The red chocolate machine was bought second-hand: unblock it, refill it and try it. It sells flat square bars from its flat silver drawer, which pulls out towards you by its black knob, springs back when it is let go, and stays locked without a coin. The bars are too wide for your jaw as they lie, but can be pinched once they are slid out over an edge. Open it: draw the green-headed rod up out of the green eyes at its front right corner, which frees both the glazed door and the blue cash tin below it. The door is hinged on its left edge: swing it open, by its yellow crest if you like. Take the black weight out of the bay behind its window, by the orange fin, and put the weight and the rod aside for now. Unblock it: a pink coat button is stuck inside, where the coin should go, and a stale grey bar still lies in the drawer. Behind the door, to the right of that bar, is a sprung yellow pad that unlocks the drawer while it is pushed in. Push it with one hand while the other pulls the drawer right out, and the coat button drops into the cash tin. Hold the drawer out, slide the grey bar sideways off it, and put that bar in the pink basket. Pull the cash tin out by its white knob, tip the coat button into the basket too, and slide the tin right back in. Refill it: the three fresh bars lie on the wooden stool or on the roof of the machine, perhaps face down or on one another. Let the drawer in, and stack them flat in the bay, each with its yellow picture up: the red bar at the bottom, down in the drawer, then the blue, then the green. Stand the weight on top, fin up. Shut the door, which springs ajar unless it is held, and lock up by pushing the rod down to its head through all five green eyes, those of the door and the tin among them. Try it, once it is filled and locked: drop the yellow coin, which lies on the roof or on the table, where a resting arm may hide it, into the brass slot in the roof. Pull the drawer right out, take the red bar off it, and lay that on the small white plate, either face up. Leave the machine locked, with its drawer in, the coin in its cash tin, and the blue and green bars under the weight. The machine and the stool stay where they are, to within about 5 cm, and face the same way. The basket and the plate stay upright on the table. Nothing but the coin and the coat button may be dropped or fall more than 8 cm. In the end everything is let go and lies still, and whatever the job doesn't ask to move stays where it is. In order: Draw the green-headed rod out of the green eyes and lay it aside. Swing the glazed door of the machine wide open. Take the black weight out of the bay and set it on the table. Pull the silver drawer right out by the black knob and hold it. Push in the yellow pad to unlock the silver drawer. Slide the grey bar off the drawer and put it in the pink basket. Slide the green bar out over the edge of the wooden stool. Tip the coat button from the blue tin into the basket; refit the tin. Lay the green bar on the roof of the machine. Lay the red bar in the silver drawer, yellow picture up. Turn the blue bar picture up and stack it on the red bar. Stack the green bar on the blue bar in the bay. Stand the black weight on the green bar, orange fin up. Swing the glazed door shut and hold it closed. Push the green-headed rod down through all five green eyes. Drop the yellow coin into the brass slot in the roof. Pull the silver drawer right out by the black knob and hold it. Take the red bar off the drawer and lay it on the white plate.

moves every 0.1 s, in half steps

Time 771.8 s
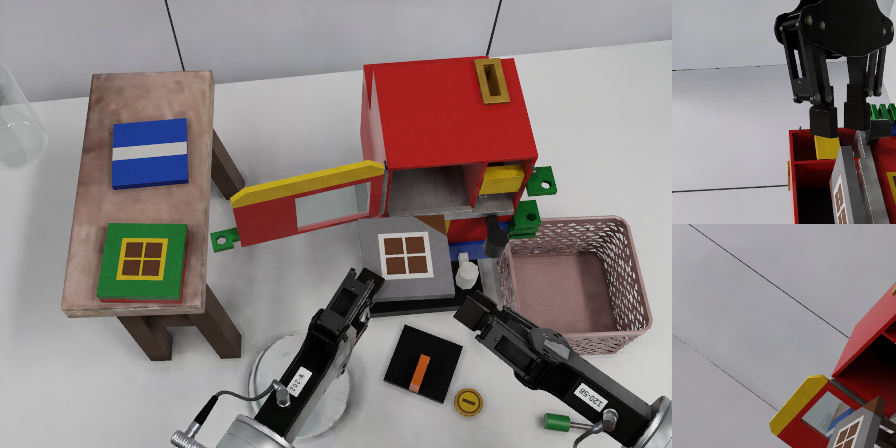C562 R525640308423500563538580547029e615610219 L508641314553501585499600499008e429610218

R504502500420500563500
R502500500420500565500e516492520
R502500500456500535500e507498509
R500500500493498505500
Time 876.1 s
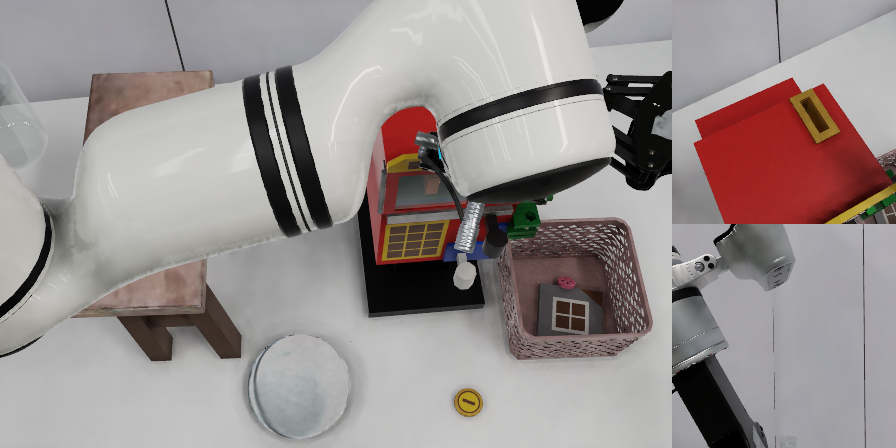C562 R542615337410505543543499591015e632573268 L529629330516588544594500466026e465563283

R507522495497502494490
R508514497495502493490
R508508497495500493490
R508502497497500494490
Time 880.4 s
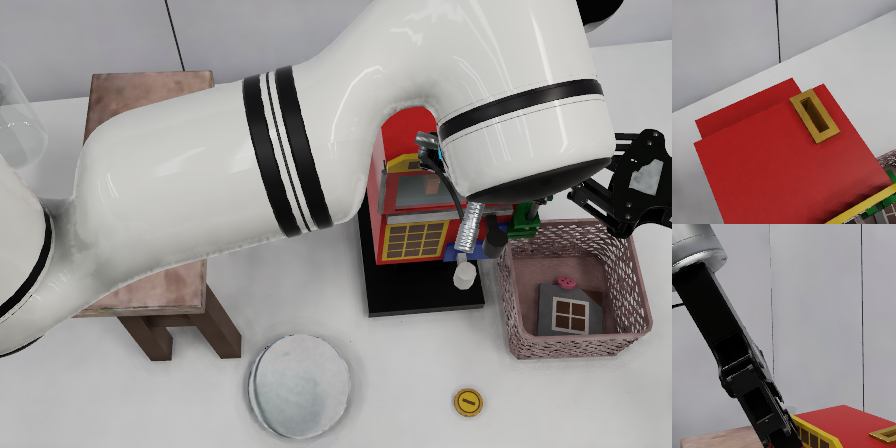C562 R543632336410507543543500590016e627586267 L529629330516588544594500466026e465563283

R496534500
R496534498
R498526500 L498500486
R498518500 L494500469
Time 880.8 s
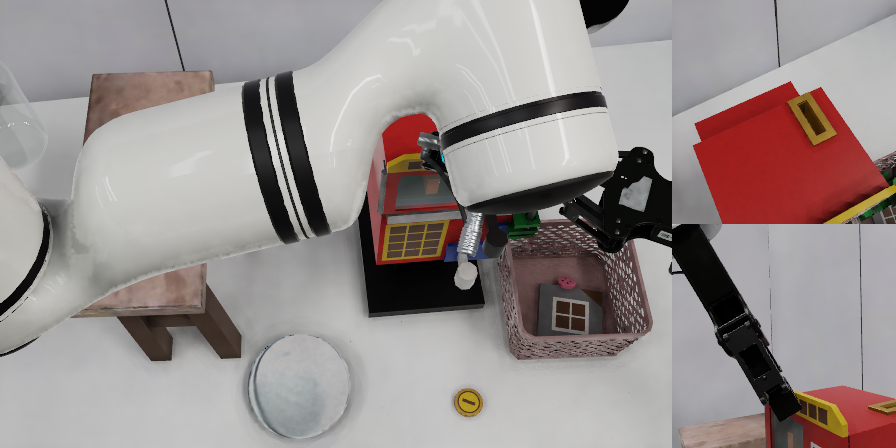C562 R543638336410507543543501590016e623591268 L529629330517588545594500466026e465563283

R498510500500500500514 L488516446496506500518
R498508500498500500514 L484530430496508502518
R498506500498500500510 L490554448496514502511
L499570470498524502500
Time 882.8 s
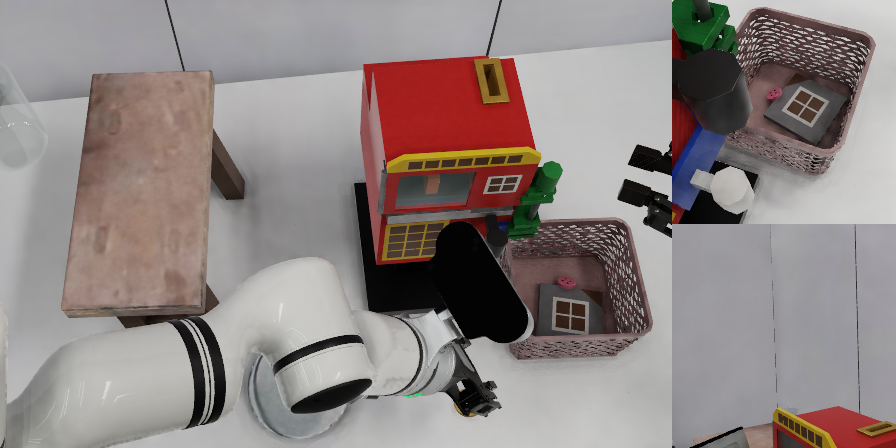C562 R556627329410507543543501590028e634581260 L534687310545587523543501410043e453590273

L507538479496510500500
L508530481496508498500
L506524485496504498500
L504520484494502499500
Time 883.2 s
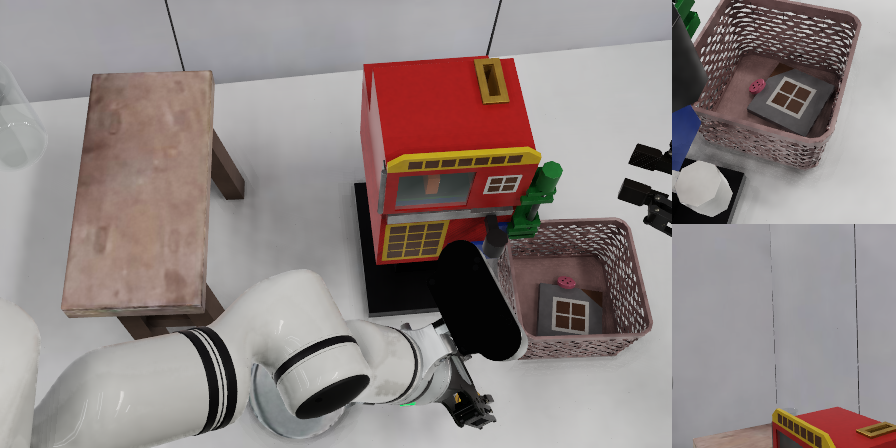C562 R556627329410507543543501590028e634581260 L535692308546586520537501407043e456592272

L504516484494504499500
L504516484
L506514487496502500500e505518489
L506516485e506518487
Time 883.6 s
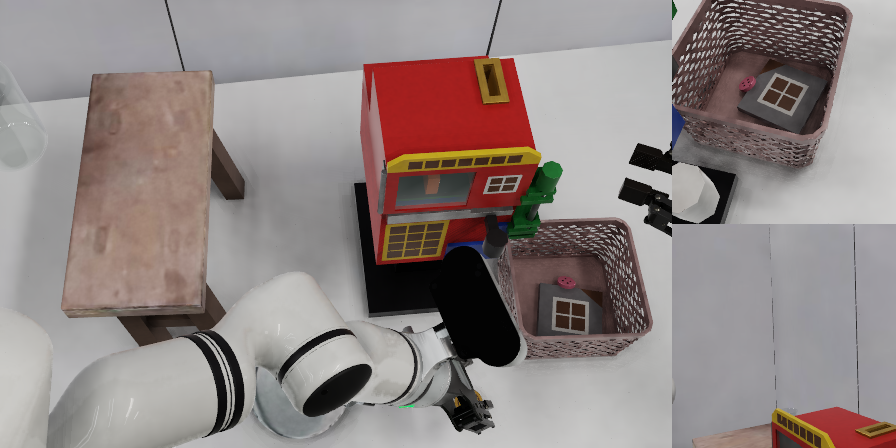C562 R556627329410507543543501590028e634581260 L535694308547586518534501406043e457594271

L504516484496502500500
L502510486
L501504488
L501504490
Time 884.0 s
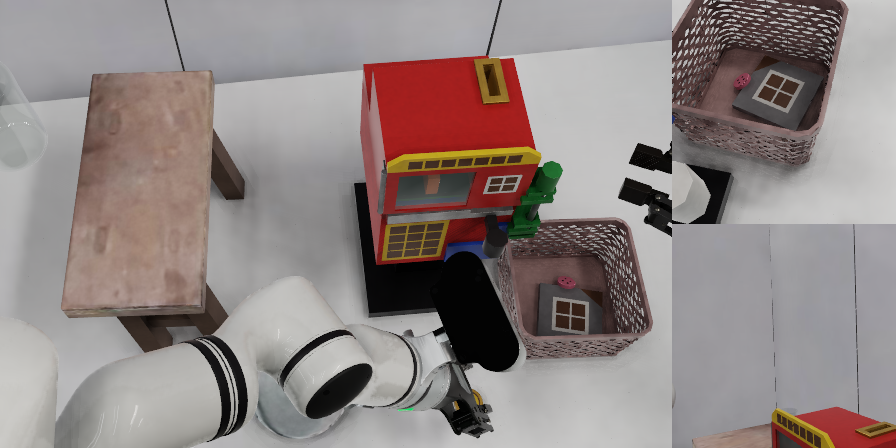C562 R556627329410507543543501590028e634581260 L535695307547587518533501406043e458595270

L503504490
L501504490
L501502492
L501502494
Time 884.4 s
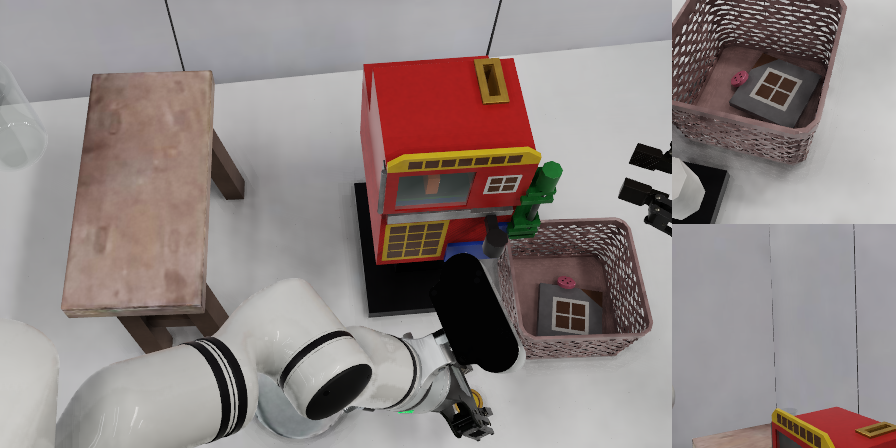C562 R556627329410507543543501590028e634580260 L535696306547587517534500406043e458596270

L502500496
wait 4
R480486484500504500495 L500500500500488500500
R457474469500508500495 L500500502500478500500
R459474469500506500500 L499500506502486500500
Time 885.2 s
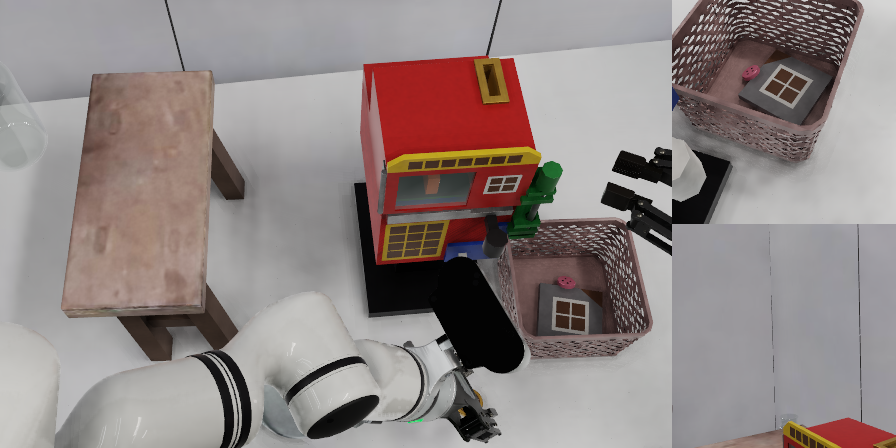C562 R551624326411507545545501589025e637578257 L536696306546587520542498409043e457596270

R463478472500508500500 L499514506502490500500
R455474469500510500500 L504524504500488500500
R460478467498508500500 L504524502500490500500
R461478471498508500500 L506524503
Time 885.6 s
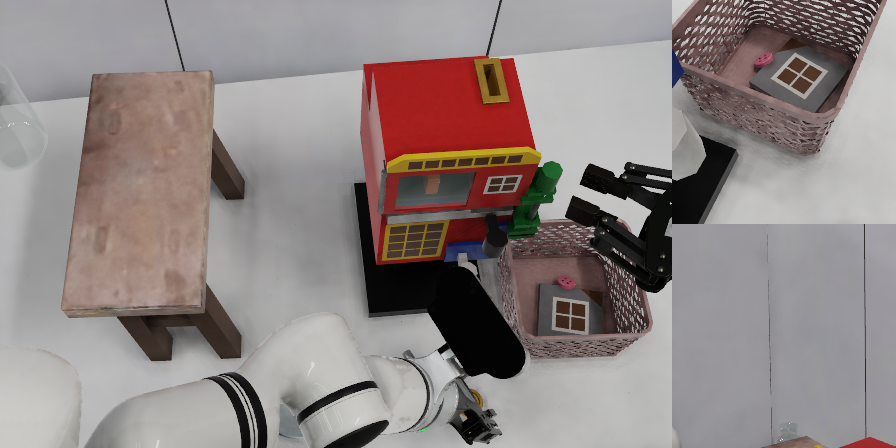C562 R542619320414507551551499586024e640577248 L536700307544587524549499413043e460599267

R454474466498510500500 L505528505
R459476469498508502500e498530447 L504524502
R482490484498504504500e498522468 L506518501
R496500496 L504514502
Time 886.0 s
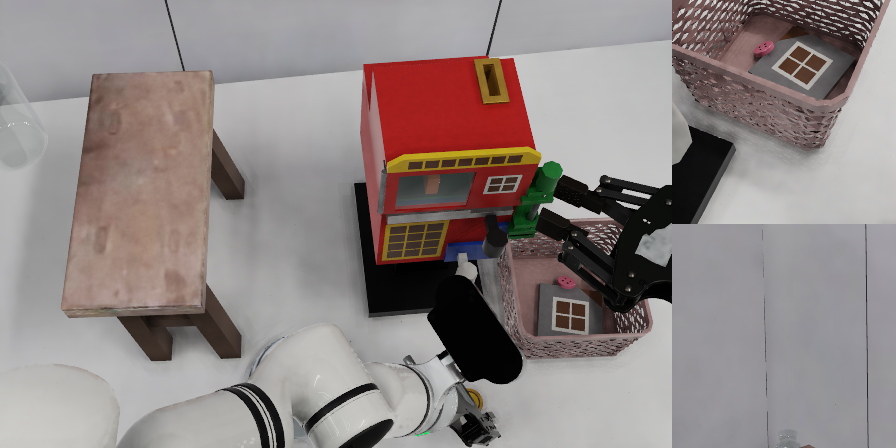C562 R536615316417507555555500584024e640581241 L537705307544587524549499413043e464601266

L502510500
L500506502
L500502502500500500472
L498500502500498500472
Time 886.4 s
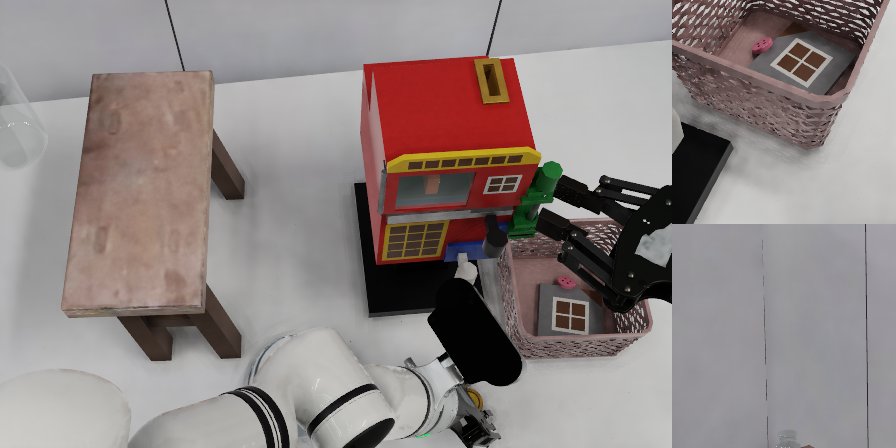C562 R536615316417507555555500584024e640581241 L537706307544587524550499413031e465602265

L498500502502498500482
L498500502502500500487
L498500502500502500487
L498500504500500500487
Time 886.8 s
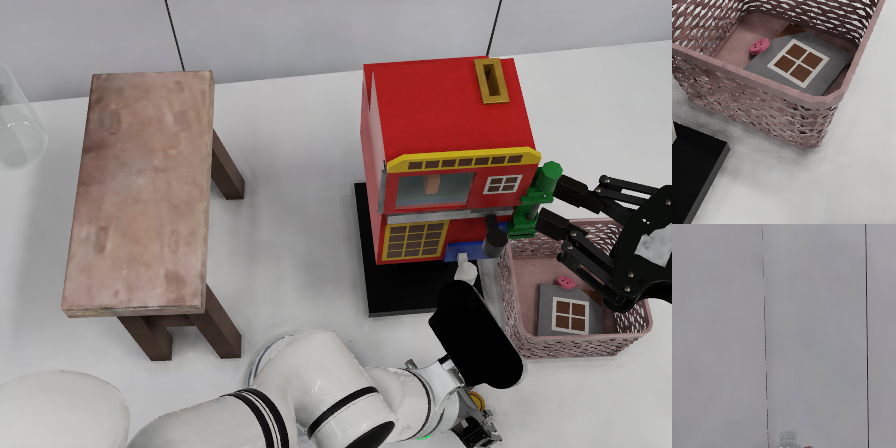C562 R536615316417506555555500584024e640581241 L537706307544587524549499413029e464601265

L497474506
L497446506504502500490
L492436517517514496490
L483442526527522495490
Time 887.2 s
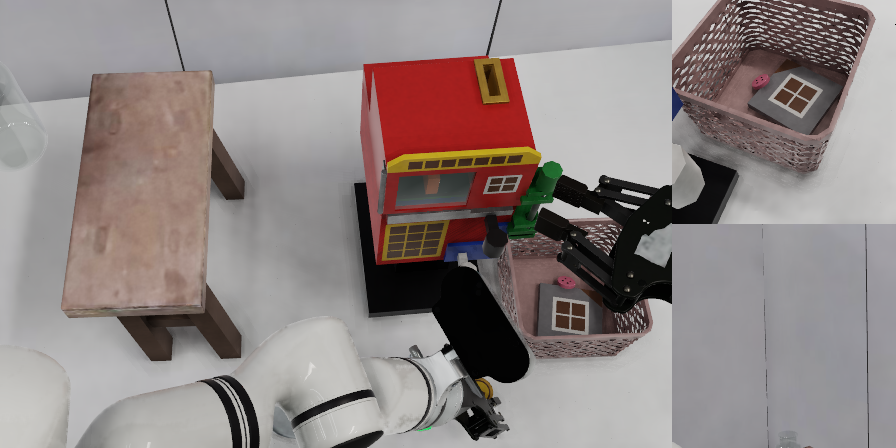C562 R536615316417507555555500584024e640581241 L537696308548584527544504410029e457599267

L479452526529522493490
L483454522531522492490
L484454518531520492490
L486452518531520494490
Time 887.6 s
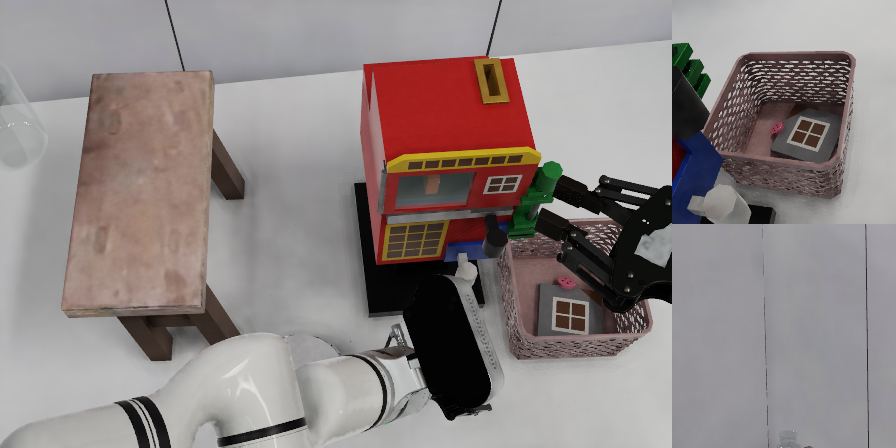C562 R536615316417507555555500584024e640581241 L535685312557574536530522407029e445599263

L488448517531518494490
L490446515533516494490
L490446513533516494490
L489448511533516494490
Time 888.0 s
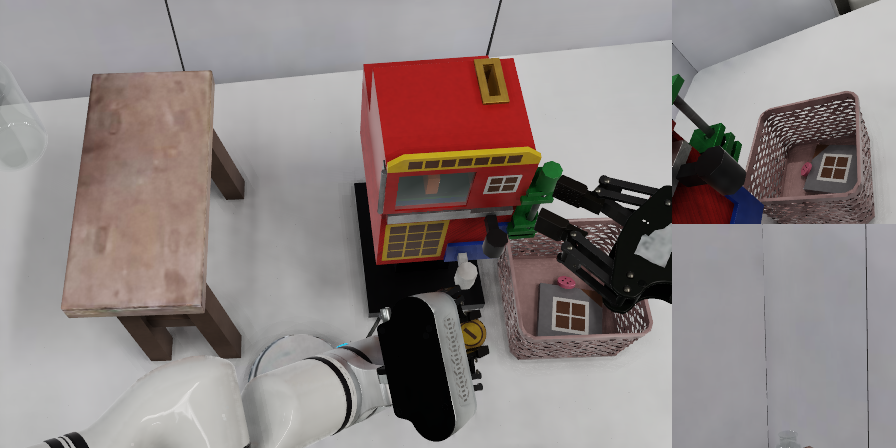C562 R536615316417507555555500584024e640581241 L533674315565561545520543412029e436600256

L489446511533516494490
L491444509533514494490
L493440509535514494490
L493440505535514496490
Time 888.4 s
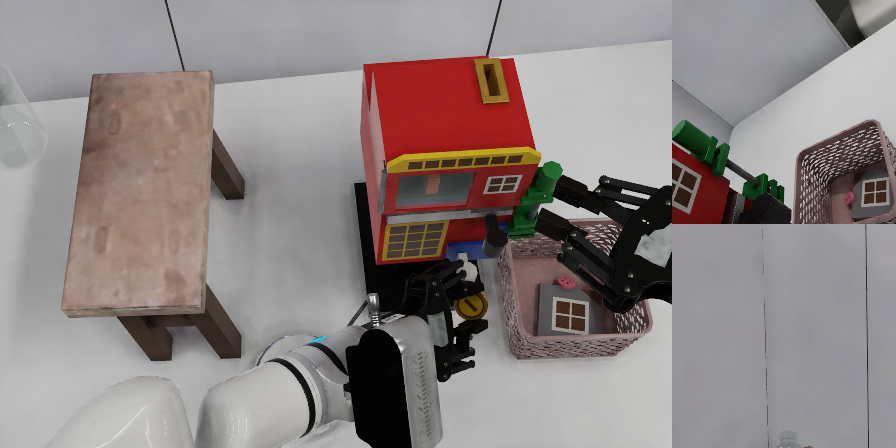C562 R536615316417507555555500584024e640581241 L532662317573546551513564424029e431602249

L493438505535514496490
L495438505535512496490
L494438503535512496490
L496436502535512496490
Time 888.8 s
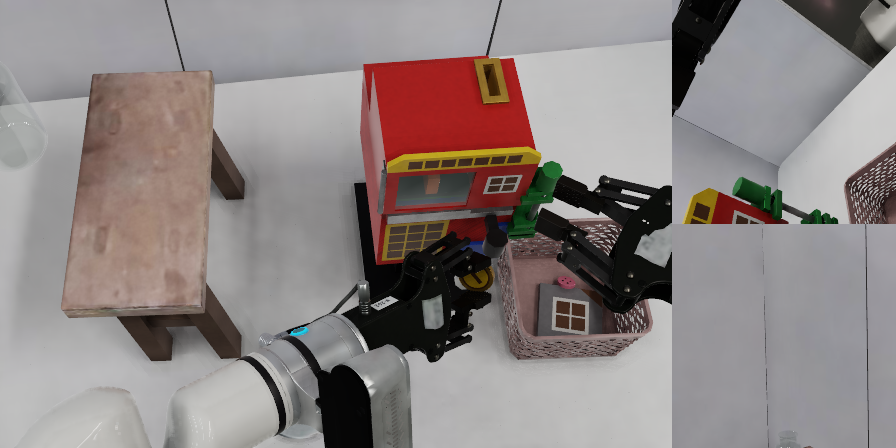C562 R536615316417507555555500584024e640581241 L531649318579531554508581442029e428603243

L496434504537512496490
L496430504537512496490
L494432503534512498490
L494432503534512498490
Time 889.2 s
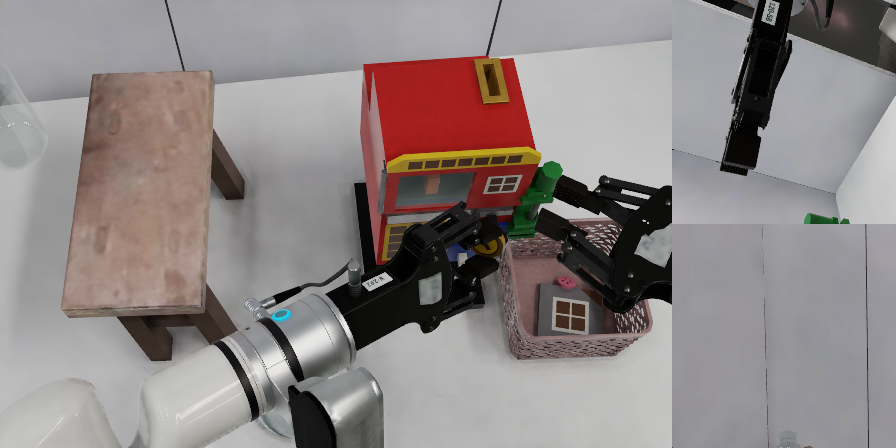C562 R536615316417507555555500584024e640581241 L530635319584515552505593464029e426603240

L494434503534510498490
L494442503529508497490
L496454502522506499490
L496462502518506498490
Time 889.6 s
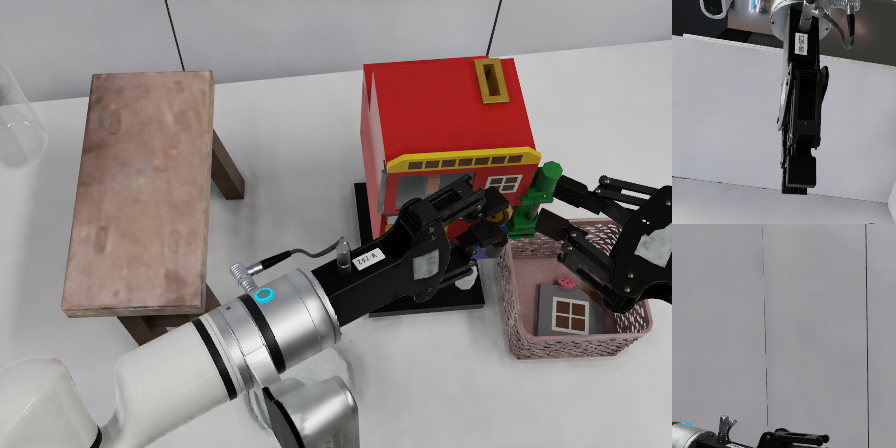C562 R536615316417507555555500584024e640581241 L529625319587505550505598481029e425602240

L498468502514506498490
L498474504512504499490
L500478502510502499490
L498482502508502499490
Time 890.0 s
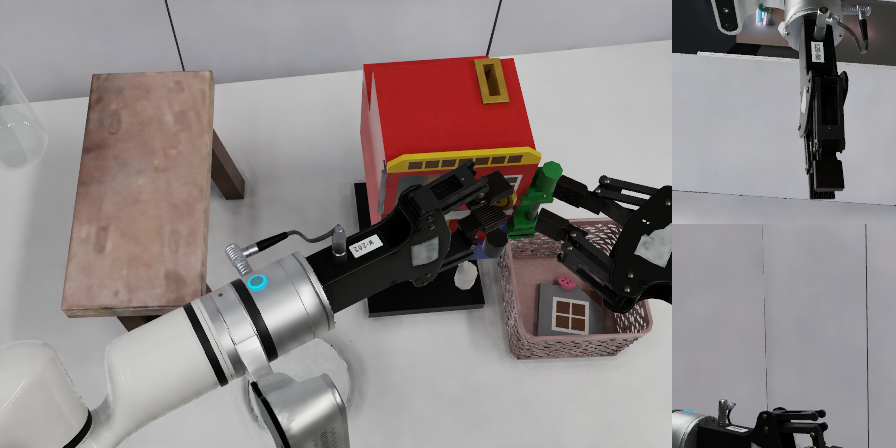C562 R536615316417507555555500584024e640581241 L529619320588500547506599490029e425602241

L498484502506502499490
L500484502506502499490
L500484502508502501490
L498486502508502501490
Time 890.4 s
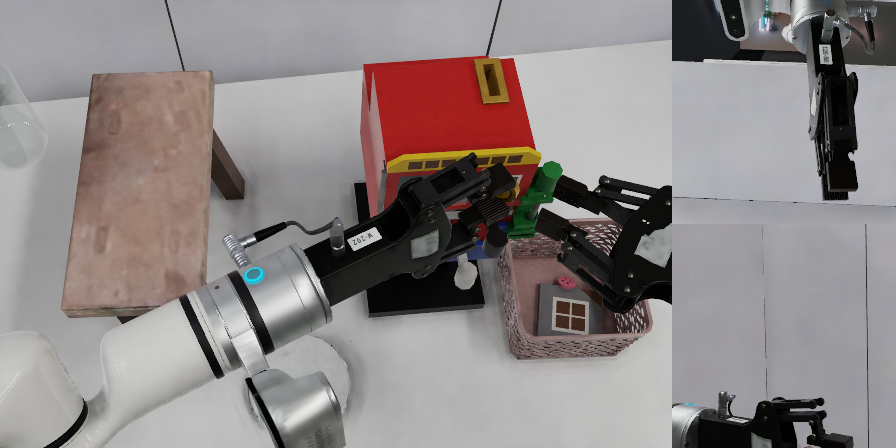C562 R536615316417507555555500584024e640581241 L529617320589498546506600493029e425602241

L498488502
L500492502
L500496502
hold
L500496500
L500496500
hold
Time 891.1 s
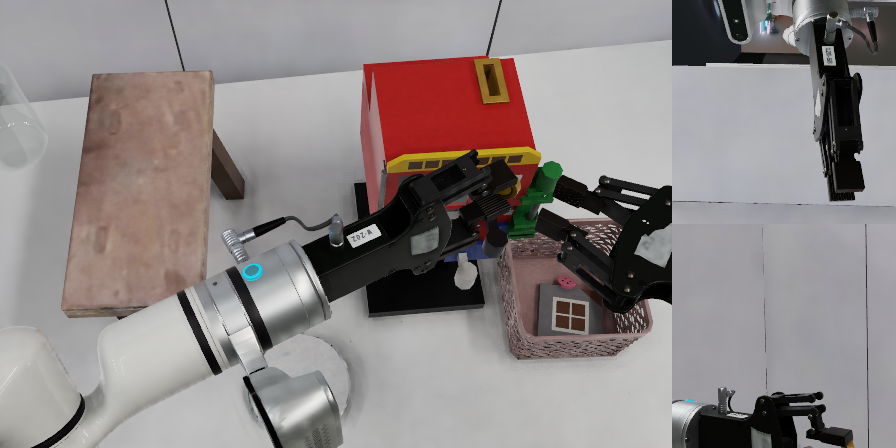C562 R536615316417507555555500584024e640581241 L529616320589497545505600495029e425601242

hold
hold
R481504512
R463506524
R463502524
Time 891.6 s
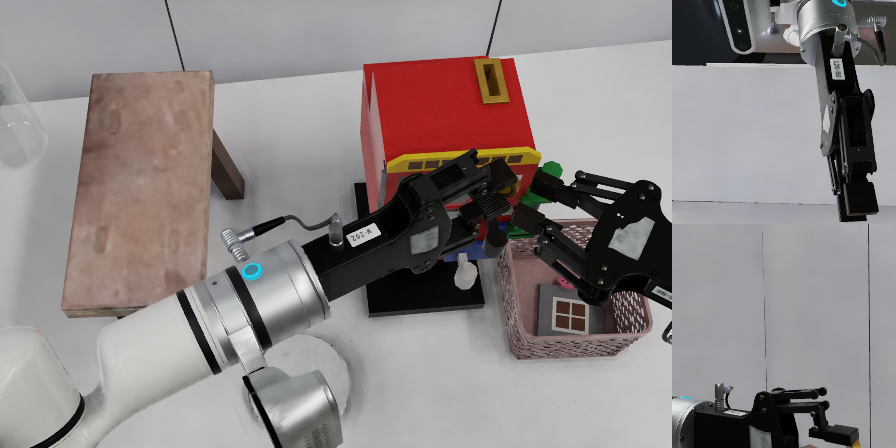C562 R533616318417507555555500584024e638584243 L529616320589497545506600495029e425601242

R469498521
R478498516
R482498512
R491498507500500500475
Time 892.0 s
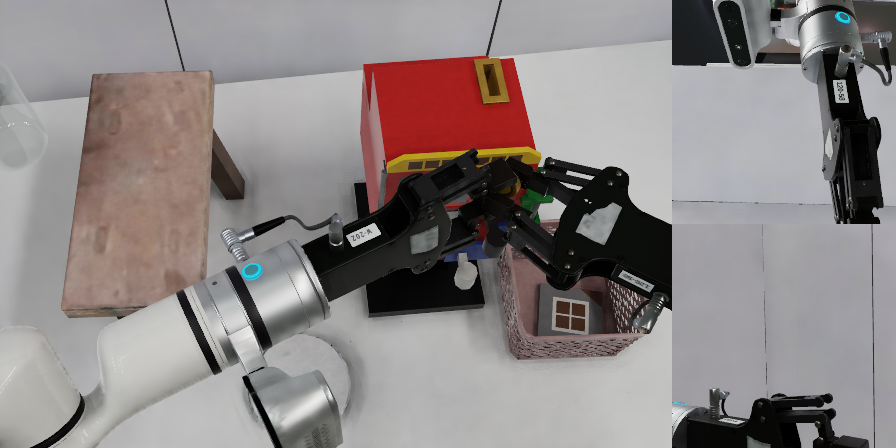C562 R528616321417507555555500584019e636588245 L529616320589497545506600495029e425601242

R497498506500500500475
R500496504500502500487
R500496500500500500495
R500498500500500500495
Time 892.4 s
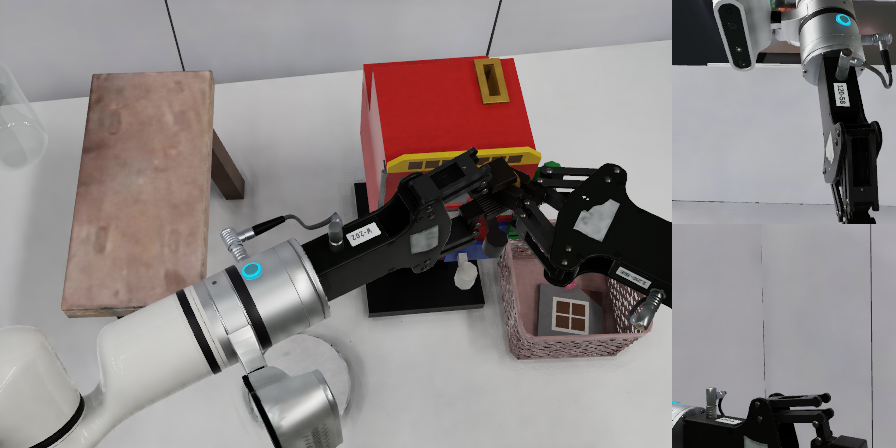C562 R528616321417507555555500583006e636588246 L529615320589497545506600495029e425601242

R500498500500500500495
L500502500500500500520
L500502500500500500520
L500502500500500500515
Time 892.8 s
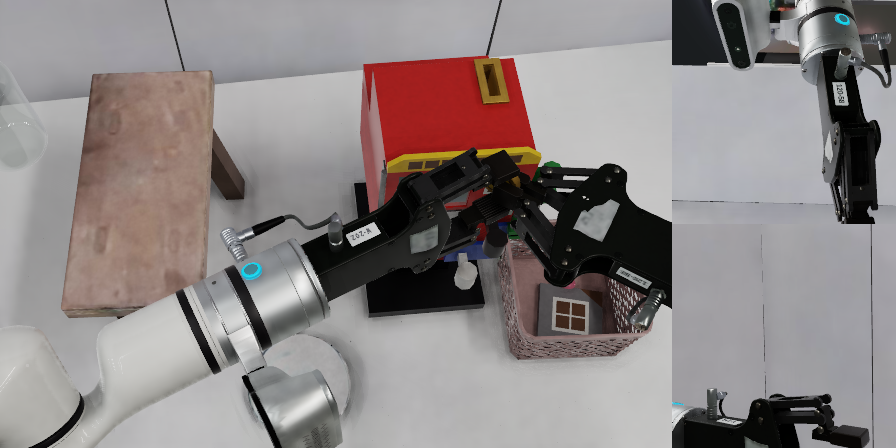C562 R528616321417507555555500583006e636588246 L529616320589497545506600495045e425601242

L500500500
hold
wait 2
R514500500496502498495 L473506487498498502500
R527502497494504497495 L447510472498496504500
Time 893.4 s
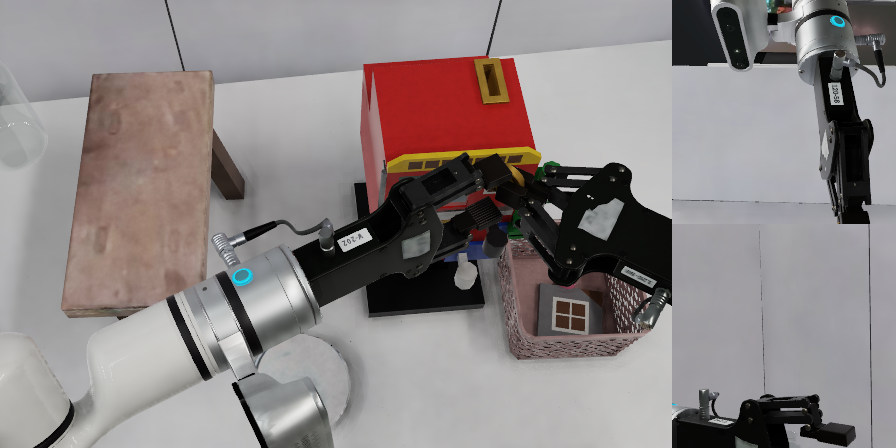C562 R529616321417508555556501583006e636587245 L526616318589498546505600495047e423600239

R531504496494506497495 L441514471496496504500
R518512522485512492495 L466532480490488513500
R506516549475518487495 L487546486486480520500
R499514556473520487495 L497554488481478524500
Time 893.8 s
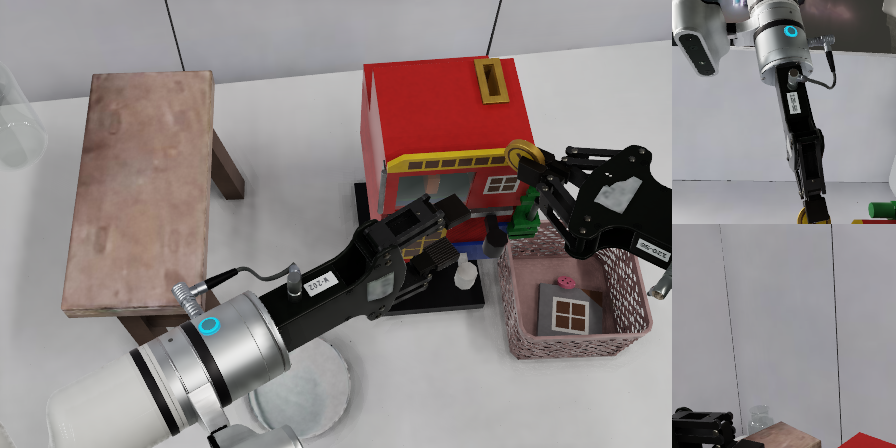C562 R533618328425522562565506576006e636588244 L521622314584510554496599487047e418598232

R496512552473520489495 L497556494481476526500
R494510548473520489495 L501554494481478526500
R495506544473520489495 L500554496481478524500
R496504538475522487495 L500552496483478524500
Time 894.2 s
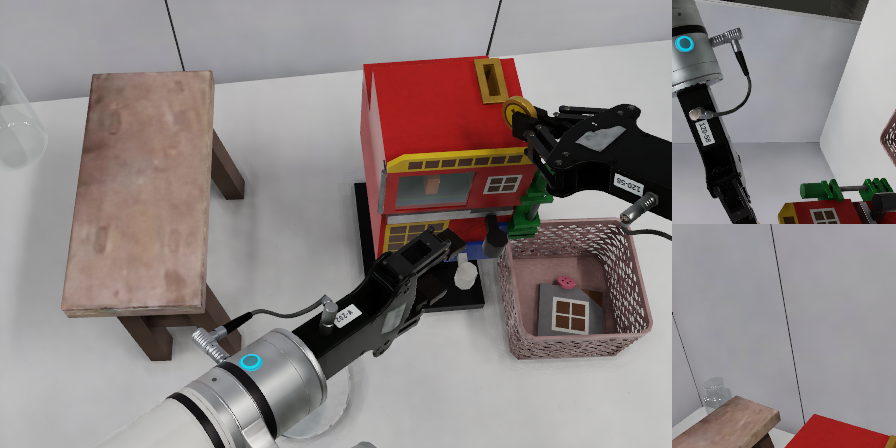C562 R534621338438541567577514562006e627597251 L520634313570532564482594472047e419598232

R494502536478522485495 L507548493483478522500
R490498533480520486495e450488601 L507548493483478522500
R492496533480520486495e447470607 L507548491481478522500
R496498532480520482495 L509548491481478522500
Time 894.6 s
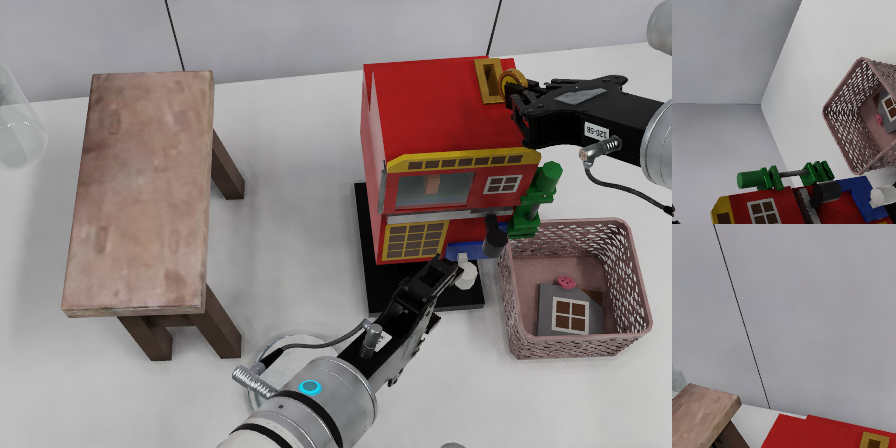C562 R534622345455558568588515545006e616596269 L521645311552551568472586457047e428605236

R497500530478522481495 L511546489481480522500
R491496525478520483495 L509524493490488513500
R491496525480520484495 L506504497
R491498523480522484495
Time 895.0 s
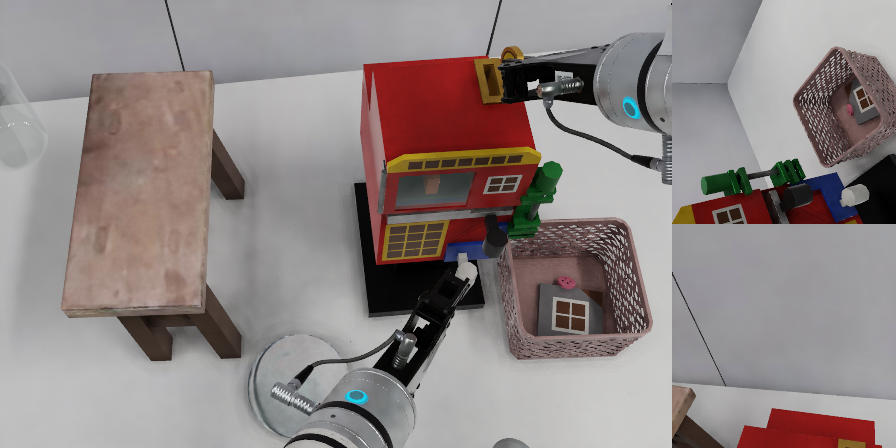C562 R535622350472572563595511530006e603588285 L523649310543559569469581450047e437610240

R490500519478522483495
R488500519478520483495
R490500517482518486495
R491500509487514490495
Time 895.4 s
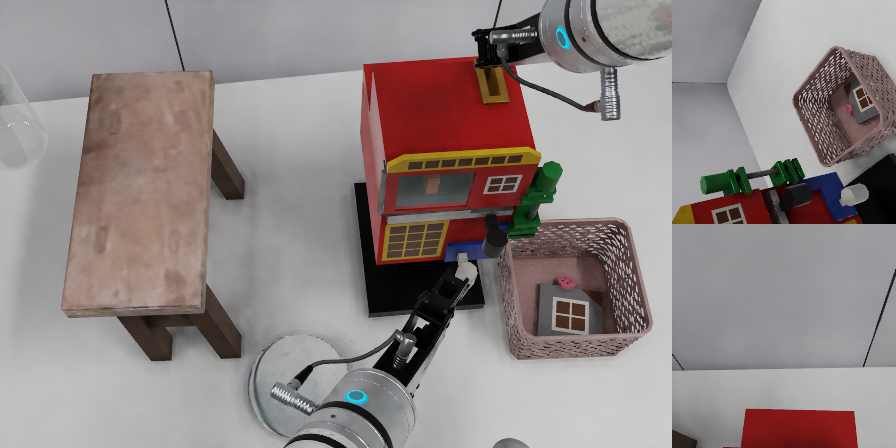C562 R534623355492584554599502512006e586577294 L522649310543559569469581450047e437610240

R494504503493508495495
R496510502
R498514502496502498495
R498514504496504498495
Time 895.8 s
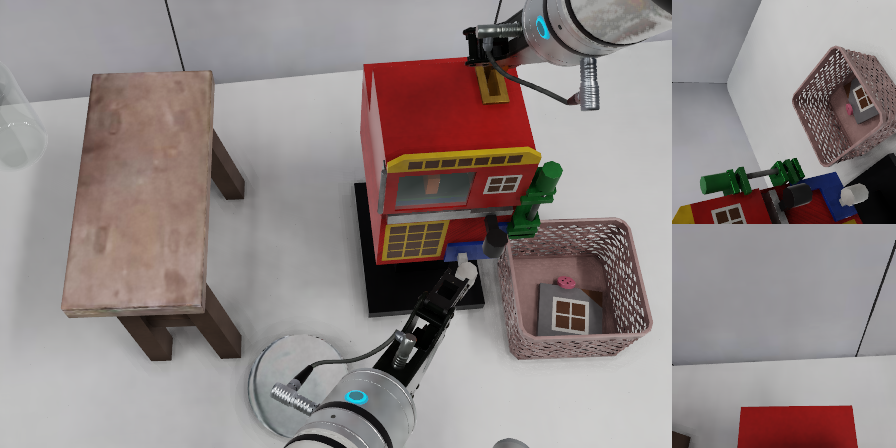C562 R534625355495586551600501509006e582575294 L522649310543559569469581450047e437610240

R498512504496504498495
R498508502
R498504502
hold
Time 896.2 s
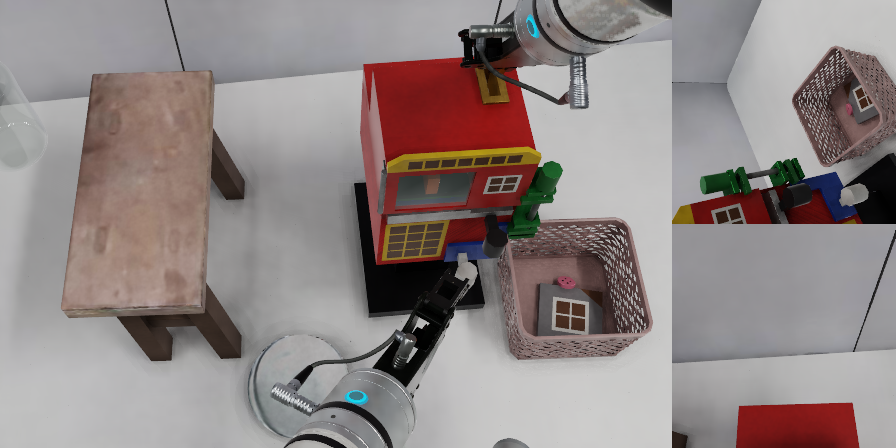C562 R533626355496587550600500507006e581575294 L522649310543559569469581450047e437610240

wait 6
R500502498
R498504496
R498504496
R498506496
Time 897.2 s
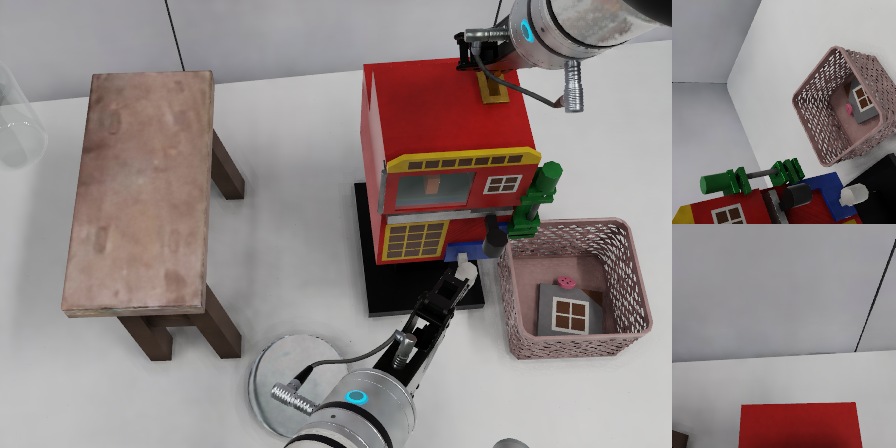C562 R533626355496587550600500508006e580575294 L522649310543559569469581450047e437610240

R500508496
R500510498
R502512500
R502512500
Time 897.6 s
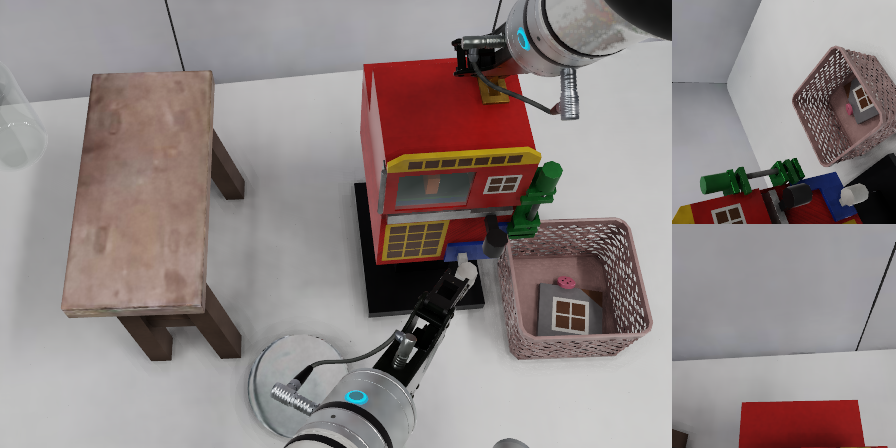C562 R532628355496586550600500508006e581576294 L522649310543559569469581450047e437610240

R502512498
R500512498
R502508498
R502504498
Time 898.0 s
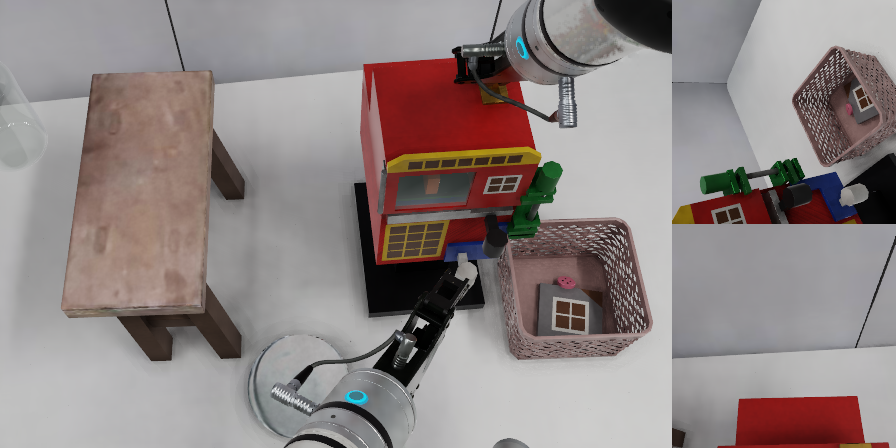C562 R533630355496587550600500508006e581577294 L522649310543559569469581450047e437610240

hold
hold
R500500500500500500514
R500500500500500500514
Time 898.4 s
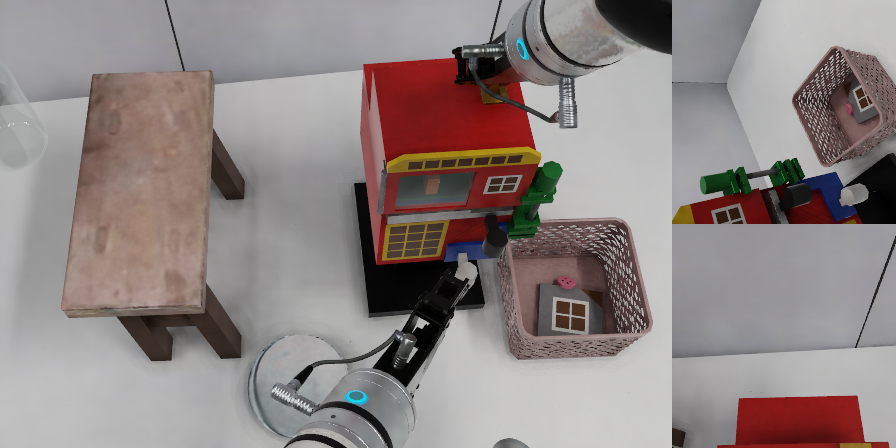C562 R533630355496587550600500508011e581577294 L522649310543559569469581450047e437610240

R500500500500500500511
hold
hold
hold
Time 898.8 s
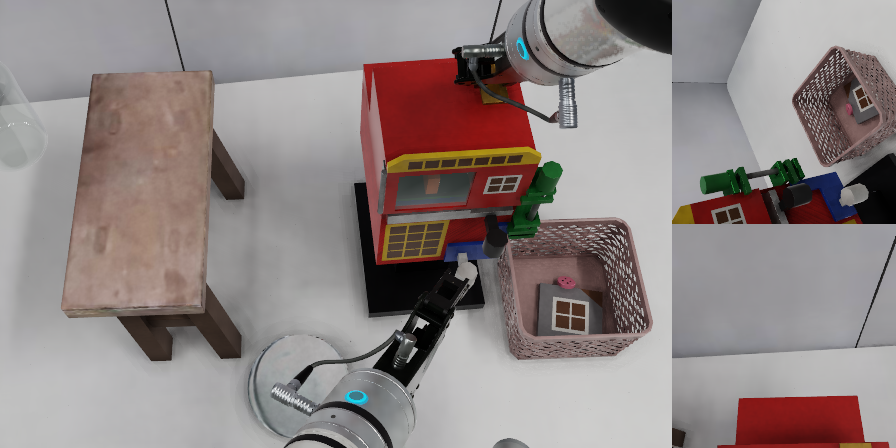C562 R533630355496587550600500508018e581577294 L522649310543559569469581450047e437610240

hold
R500474500
R502446498504500502500
R507444495517496512513
R516462488526492519513
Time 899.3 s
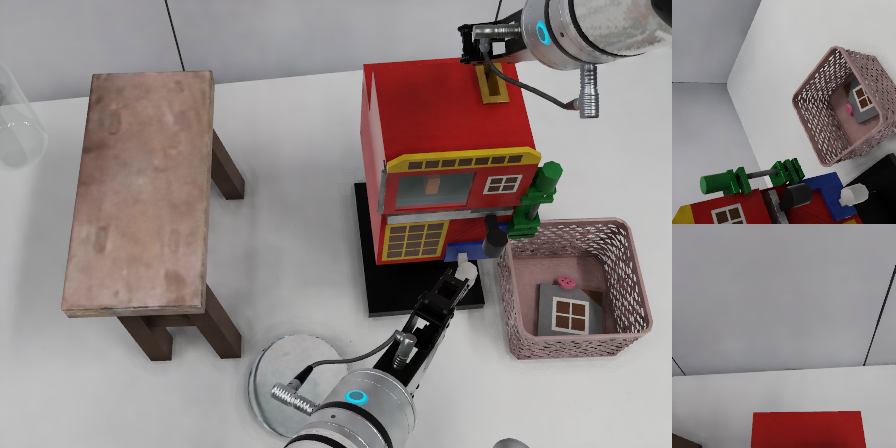C562 R532622354492583555599503510023e584576294 L522649310543559569469581450047e437610240

R528484483528490521508
R526488483530490522500
R527494477530490522500
R526498471528488521500
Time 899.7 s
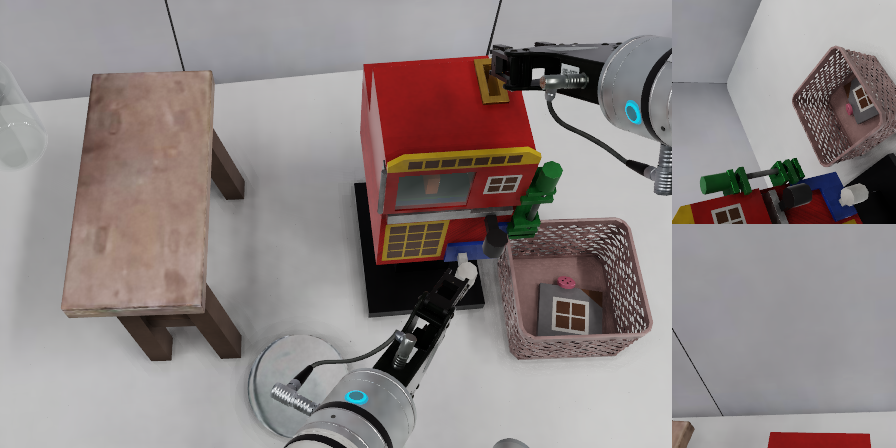C562 R535618350474567570597516521030e602589284 L522649310543559569469581450047e437610240

R528502467528486521500
R528506465528484519500
R529514459526484517500
R529520455526484517500
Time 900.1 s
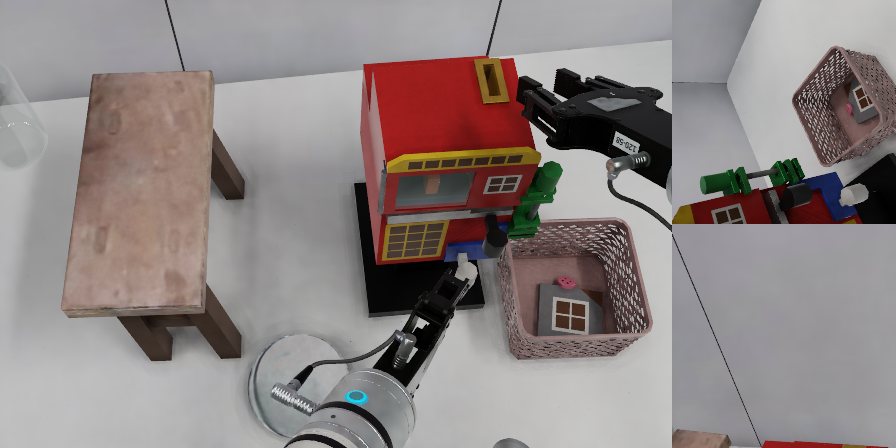C562 R539618342454543577589524540030e622600255 L522649310543559569469581450047e437610240

R530530449526482517500
R530536447526480515500
R532550449523480511500
R526554451523480507500
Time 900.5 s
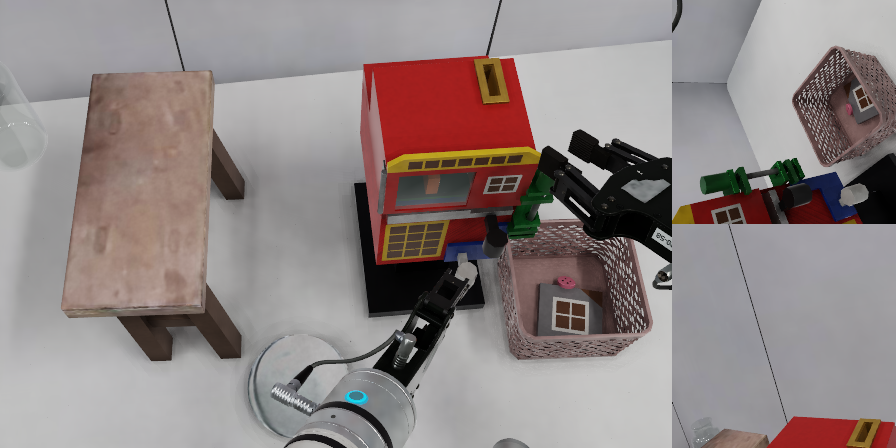C562 R543625331438522575578523558030e630598230 L522649310543559569469581450047e437610240

R520542466516486504500
R511544471514488502500
R506552468520486500500
R506566466518486500500
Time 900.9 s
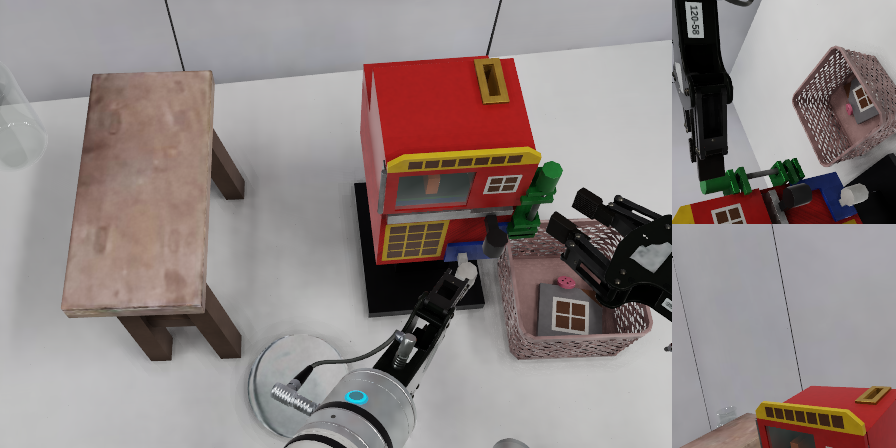C562 R545635324430512570571515568030e628600226 L522649310543559569469581450047e437610240

R499564478518488498500
R493566487519490496500
R489566489521490496500
R491542493512492497500
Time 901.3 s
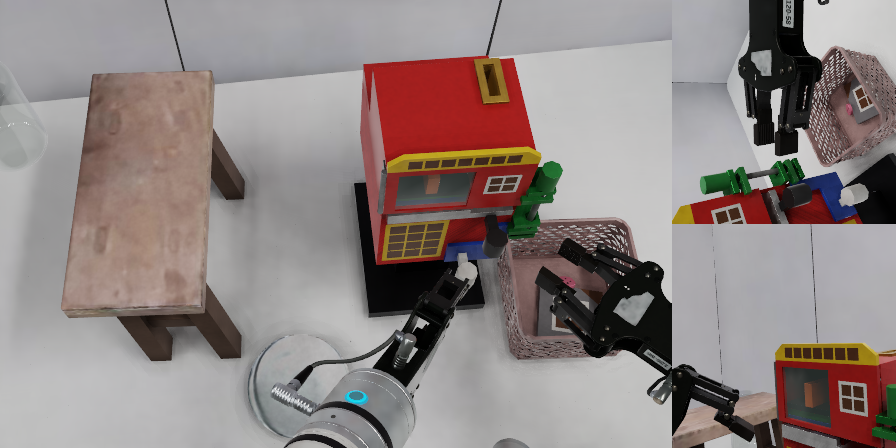C562 R545649320425506566566503575030e621607230 L522649310543559569469581450047e437610240

R472526515506496499500
R460522532508498499500
R469516525
R473504521
